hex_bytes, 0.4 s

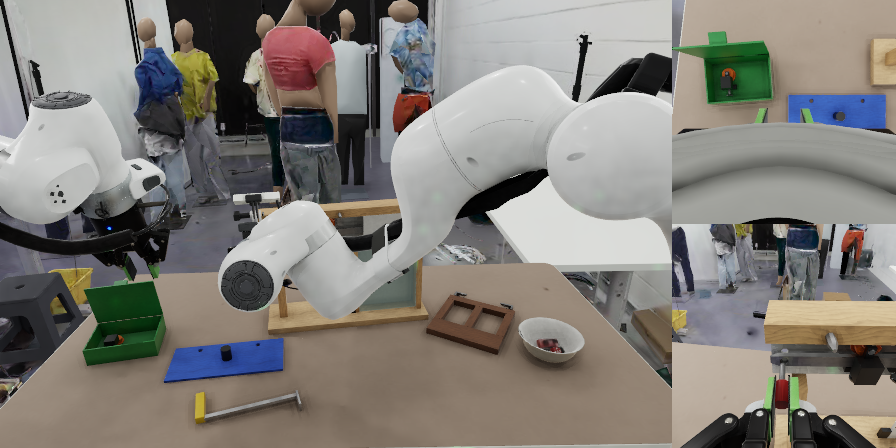R -161 368 818, -11 26 96, 99 1 11, 14. L -372 363 718, -4 93 38, 99 0 10, 38. Camera 581, -2 37 93, 100 4 0

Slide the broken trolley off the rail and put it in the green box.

8A688865B7FC6CB80AFFF83990187C80B8FE7E4923
